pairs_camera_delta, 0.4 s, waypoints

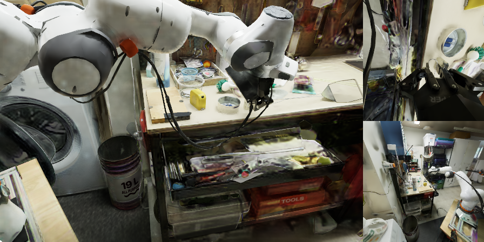R 267 -59 783, 10 58 81, -31 -75 58, 28. Camera 416, -1 -84 -54

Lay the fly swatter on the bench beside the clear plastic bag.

position x=+3 y=+13 z=+9 rotation rx=-1.1 ry=+1.5 rz=-1.4 grip=-28
